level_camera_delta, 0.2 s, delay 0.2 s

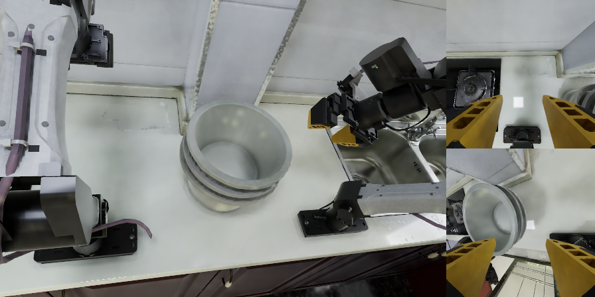R 330 426 415, -38 90 23, 92 39 1, 76. L -176 388 464, -10 83 55, 98 0 17, 59. Camera 703, 19 78 60, 97 -23 0

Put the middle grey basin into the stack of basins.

R528481511514499506504 L500500500500500500501
